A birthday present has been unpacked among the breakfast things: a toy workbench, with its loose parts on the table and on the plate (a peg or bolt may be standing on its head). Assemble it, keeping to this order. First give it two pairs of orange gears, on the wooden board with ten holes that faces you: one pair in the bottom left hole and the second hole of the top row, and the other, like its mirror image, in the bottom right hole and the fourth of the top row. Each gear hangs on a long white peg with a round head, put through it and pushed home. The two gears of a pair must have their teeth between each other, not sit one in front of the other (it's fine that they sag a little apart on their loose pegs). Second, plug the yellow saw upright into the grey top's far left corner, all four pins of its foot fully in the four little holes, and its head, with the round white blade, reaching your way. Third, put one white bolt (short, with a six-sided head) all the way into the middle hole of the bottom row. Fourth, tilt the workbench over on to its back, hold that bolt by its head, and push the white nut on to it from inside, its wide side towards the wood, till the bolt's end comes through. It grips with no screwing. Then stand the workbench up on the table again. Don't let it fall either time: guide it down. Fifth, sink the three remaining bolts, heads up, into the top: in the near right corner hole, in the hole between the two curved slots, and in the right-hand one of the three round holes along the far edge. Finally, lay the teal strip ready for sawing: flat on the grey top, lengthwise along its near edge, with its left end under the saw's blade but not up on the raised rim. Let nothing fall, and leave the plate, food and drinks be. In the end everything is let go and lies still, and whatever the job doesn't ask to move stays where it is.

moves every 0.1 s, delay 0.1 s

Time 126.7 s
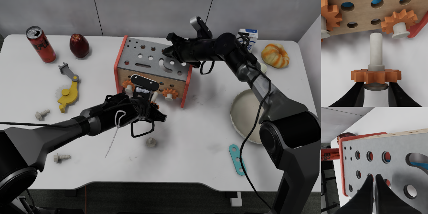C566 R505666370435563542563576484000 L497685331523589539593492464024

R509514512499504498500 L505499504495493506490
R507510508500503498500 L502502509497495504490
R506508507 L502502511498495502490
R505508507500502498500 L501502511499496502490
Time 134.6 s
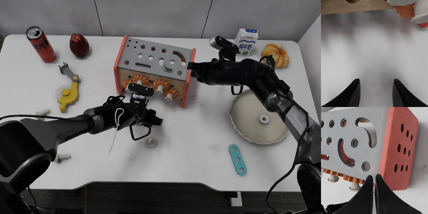C566 R526663346456576549587550501000 L491700331532587537591482464033

R519476477512497493500 L470506512508496495511
R520478474512496492500 L467502515509494496511
R524480469513495490500 L461501517511493496506
R518480477512496493500 L467501514509494497500
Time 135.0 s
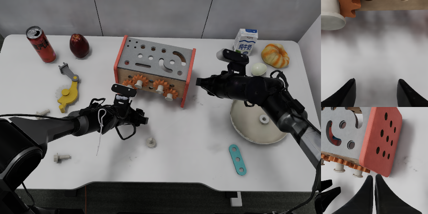C566 R533663337463577552592539508000 L480702336534582545592480467043

R518482477512495493500 L466499514510494499500
R519485475512495492500 L463497514510493500500
R523487470513494490500 L458496516512491500500
R518486477512496493500 L465496513509492500500
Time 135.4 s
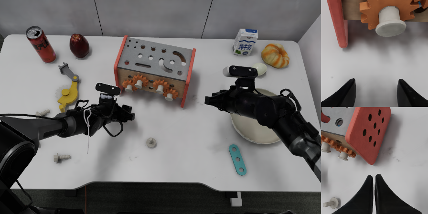C566 R540664327468578554595527516000 L469702341532577556594482472043

R517488478512496493500 L465495511510493501500
R518490476512495492500 L461493511511492503500
R521493472513494491500 L456493511512491504500
R516491478511495493500 L463494509509492503500
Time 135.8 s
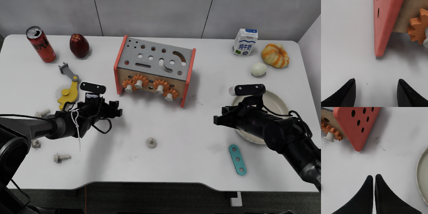C566 R547667317474578557596515524000 L458700345525571566597486478043

R514492482511496494500 L463493508509492504500
R513493483511496494500 L460492507510492505500
R514496480511495493500 L454490506512491506500
R510493486510496496500 L463492504509492505500
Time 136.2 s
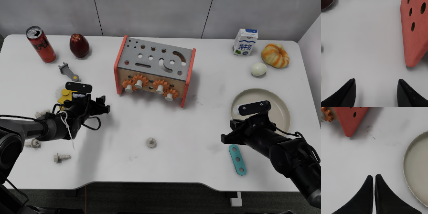C566 R552671309478577560596504529000 L446698349517564575599492485043

R504489494508497499500 L463491503509492506500
R500485501507499501500 L462491502509492507500
R498483503507500502500 L461490501509492508500
R498483503506501503500 L465491500508492507500
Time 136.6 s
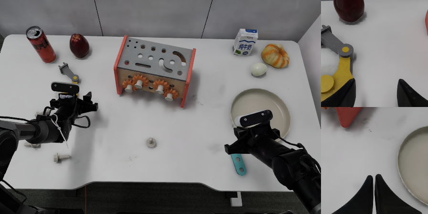C566 R554672307480577561595500532000 L435696350507558581600500492043

R497483503506500503500 L471492499506493506500
R497484503506500503500 L476493497505494505500
R497486502505500503500 L479494497504495505500
R497490502503500503500 L482495497504496504500
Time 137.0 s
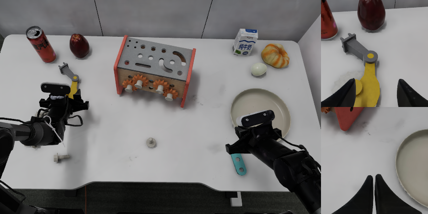C566 R554670307479574564595499532000 L428693351499553585600505498043

R498493502 L484496497503497504500
R498496502 L486497497503497503500
L487497496502497503500
L487497496502497503500
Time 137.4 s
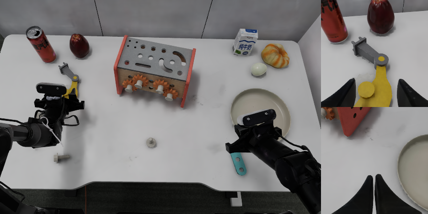C566 R553668308477573565595501532000 L424692351495550586600508501043

L488498496502497503500
L490498497502498502500
L493499497
L495500497
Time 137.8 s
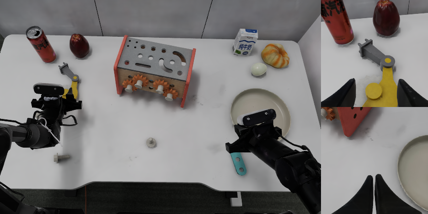C566 R553668308477573565595501532000 L422691351493549587599510503043

L496501497
L497501497
L497501497
L497501497
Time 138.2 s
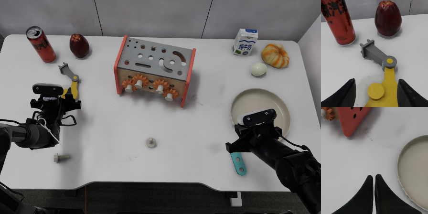C566 R553668308477573565595501532000 L422691351492548587599510503043

L498501498
hold
hold
hold
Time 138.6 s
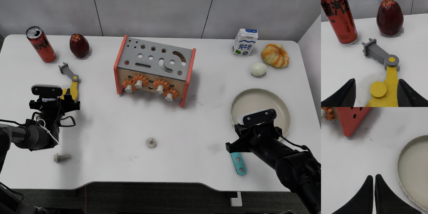C566 R553668308477573565595501532000 L421691350492548587599511504043

L499510505498499500500
L498518509496499500500
L498522512495499501500
L499514510
L499512509
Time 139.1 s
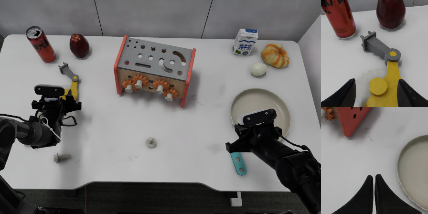C566 R553668308477573565595501532000 L421697352491552585599512503043

L499511508498499500500
L499511509
L499509509499499500500
L499506507
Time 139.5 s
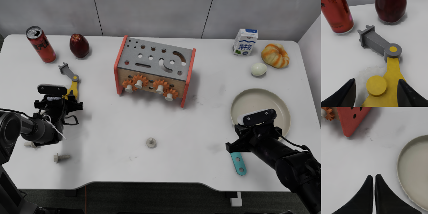C566 R553668308477573565595501532000 L421701353491554584599512503043

L498505508
L498505508500499499500
L498506509499499500500
L499505508
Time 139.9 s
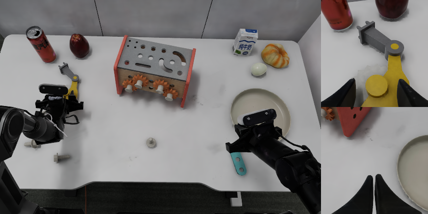C566 R553668308477573565595501532000 L420703355490555583599513504043

L500504506
L500503504
L500501503
L500501503
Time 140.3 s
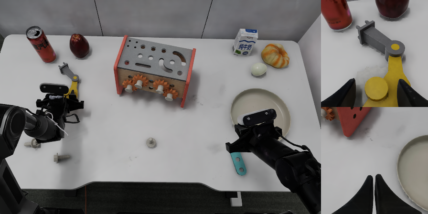C566 R553668308477573565595501532000 L420704356490555583599513504043

L500501503
L500501503
L500501503
hold
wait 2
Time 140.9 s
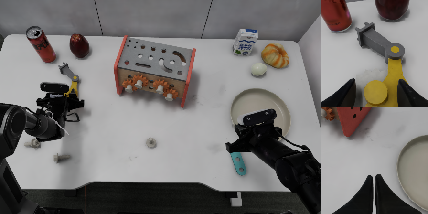C566 R553668308477573565595501532000 L420704357490555583599513504043

L500501499500499499460
L500500500500499499460
L500500500500500500471
L500500500500500500476
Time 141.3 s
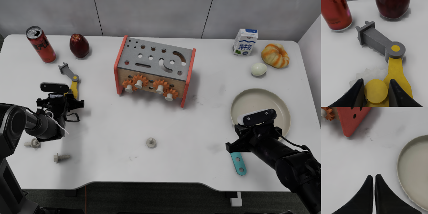C566 R553668308477573565595501532000 L420704356489555583599513504025

L500500500500500500476
L501500500500500500476
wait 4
L501483492503500499490
L503467484505500498490
L506454485507498491490
L510449491508495485490
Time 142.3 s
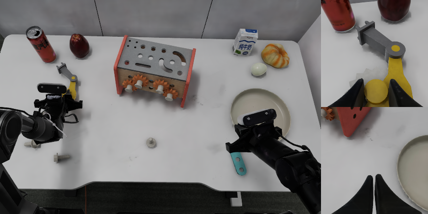C566 R553668308477573565595501532000 L420697353490553584599510506025

L512455501506493479490
L513463506504492477490
L515467511503491476490
L517465515503492476490
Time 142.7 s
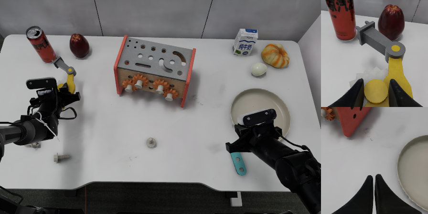C566 R553668308477573565595501532000 L423686354494553584598487515025

L519464517502492476490
L520464518502493475490
L523464518501494475490
L524463518501495475490
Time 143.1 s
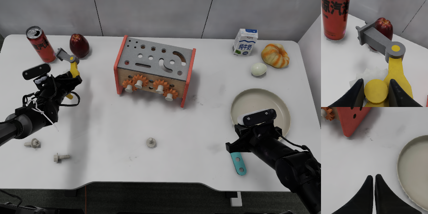C566 R553668308477573565595501532000 L429677359501555583589462525025

L527462517500496475490
L528462517499496475490
L530462516498497475490
L531461515498498475490
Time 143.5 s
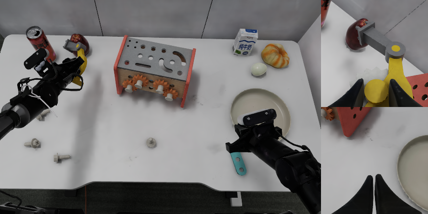C566 R553668308477573565595501532000 L437668364512558581574440532025

L533461513497500475490
L534463511496500475490
L535465509494501476490
L535467508493502476490
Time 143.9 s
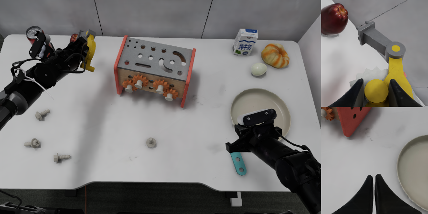C566 R553668308477573565595501532000 L447657368527557577555425537025

L535470506491503477490
L535471505491504478490
L535473502490504478490
L535474500489504478490
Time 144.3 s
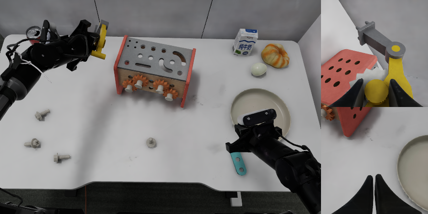C566 R553668308477573565595501532000 L458649370543558569536419546025

L534476497488505479490
L533477495487505479490
L529481494487505481490
L524485494488504484490
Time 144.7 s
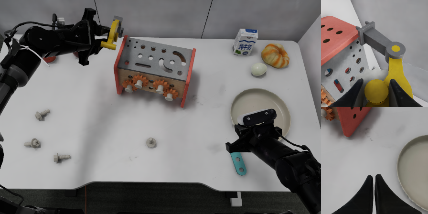C566 R553668308477573565595501532000 L468644369558557558520420557025

L517489495491503489490
L509495497495502494490
L505499499497501497490
L503502501498500498490
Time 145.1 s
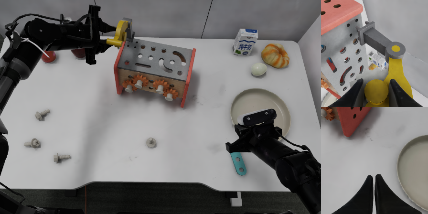C566 R553668308477573565595501532000 L472644368565557551515425564025

L502503501
L502502501498500498490
L502502501
hold
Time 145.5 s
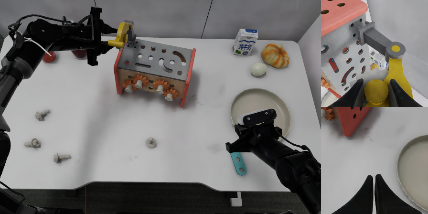C566 R553668308477573565595501532000 L472646368565558549514427566025

L501497500
L500495500
L500495500
L500495499
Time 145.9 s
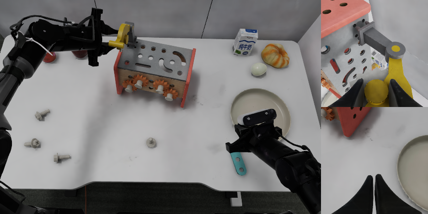C566 R553668308477573565595501532000 L472647368565558549514427567025

L501496499
L500496500
L500497500
L500497500
L500497500
L500497500
hold
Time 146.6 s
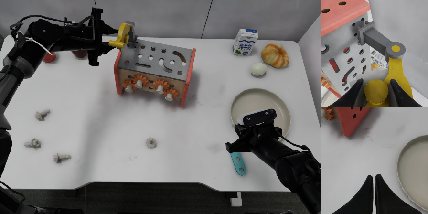C566 R553668308477573565595501532000 L473646368566557549514427566025

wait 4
L501501500
L501502500
L501505501499500501490
L501507502498500501490
L501507502
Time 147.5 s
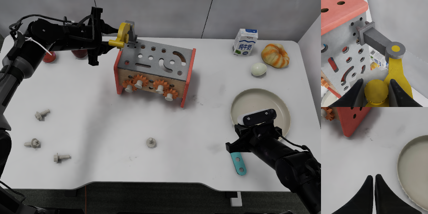C566 R553668308477573565595501532000 L473646369566557550514426566025

L501511502
L501515502497501501490
L501514501497501501490
L501515502497500501490
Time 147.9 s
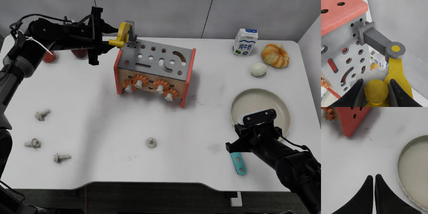C566 R553668308477573565595501532000 L473647369565558549514427567025

L501514502497500501490
L501513502497500501490
L501514503497500501490
L501515503497500501490
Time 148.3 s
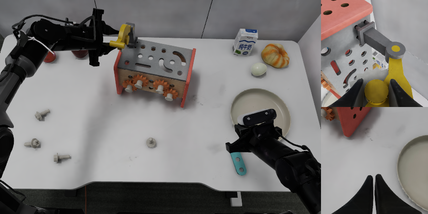C566 R553668308477573565595501532000 L473649369565559548514428568025

L501513503
L501512502
L500510502
L500510501
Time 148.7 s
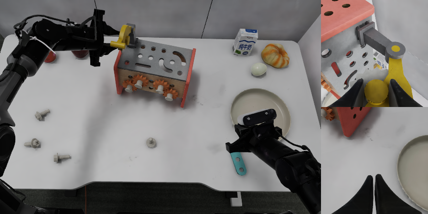C566 R553668308477573565595501532000 L473650370565559547515429569025

L500510501
L500510501
L500509501
L500506501
L500503500
hold
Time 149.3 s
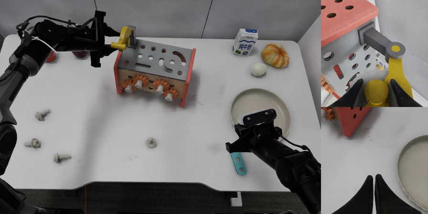C566 R553668308477573565595501532000 L473652370565560547515430570025

hold
R486503504501496501536 L500501500500500500520
R471505508501492502536 L500501500500500500520
R471504508502492502526 L500501500500500500516
R467505508502491503506
R463507507502490503500
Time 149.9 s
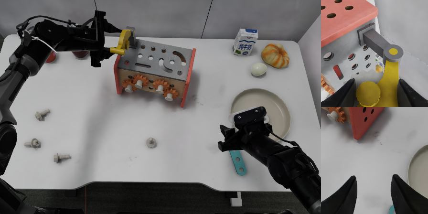C566 R545669310471572564592502539036 L473652370565560547515430570043

R457508508502488503500
R467505506501491503500
R467507503502492503500 L493499498500499500500
R463508501502491503500 L486496497500497500500
